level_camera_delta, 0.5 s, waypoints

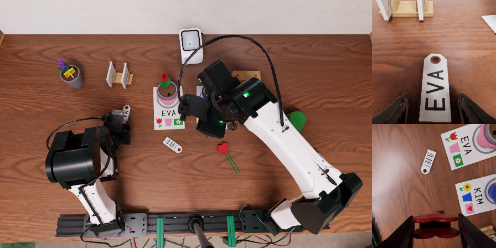R 64 679 238, -32 95 7, 24 1 97, 40. L -214 914 330, 13 50 86, 99 0 -14, 47. Camera 926, 3 94 33, 100 -3 0

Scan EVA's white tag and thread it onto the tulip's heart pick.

R500500500500500500460 L500498502502500500453
